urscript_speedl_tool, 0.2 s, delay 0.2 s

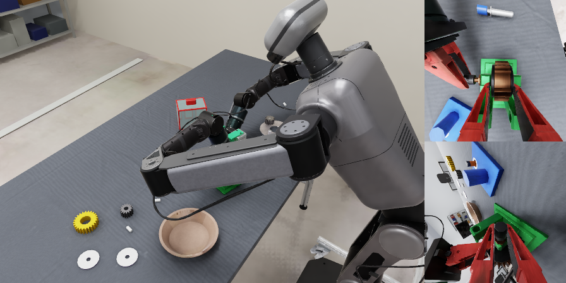R 38 839 971, -40 62 -67, 50 76 41, 19. L 68 816 907, 33 91 27, 64 -1 -77, 34. Camera 906, 0 63 78, 100 0 0

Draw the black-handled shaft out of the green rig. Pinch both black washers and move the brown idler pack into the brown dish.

speedl(in_tool([0.033, 0.008, -0.009, 0.00, 0.01, -0.01]), a=5) # right
rq_move(255) # right
speedl(in_tool([0.000, 0.000, 0.000, 0.00, 0.00, 0.00]), a=5) # left
rq_move(255) # left
